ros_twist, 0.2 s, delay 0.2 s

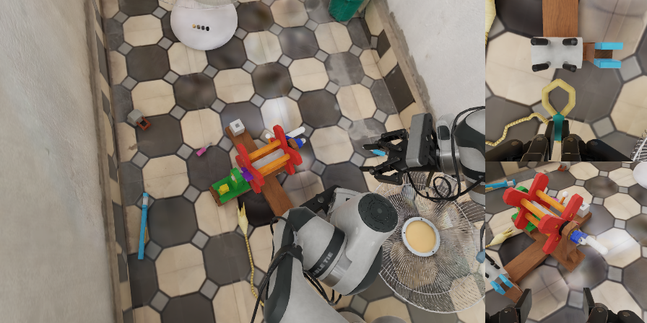R 466 -310 273, 32 56 -76, 87 -49 0, 60. L 287 -168 170, -9 -3 -100, 31 -95 0, 12. Camera 308 115 1003, 27 -14 -95, -21 -97 8

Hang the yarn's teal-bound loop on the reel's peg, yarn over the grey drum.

right_twist: {linear: {x: 0.000, y: 0.000, z: 0.000}, angular: {x: 0.00, y: 0.00, z: 0.00}}
right_gripper: {position: 0.061}
left_twist: {linear: {x: 0.140, y: 0.046, z: 0.002}, angular: {x: 0.00, y: 0.00, z: 0.00}}
left_gripper: {position: 0.000}
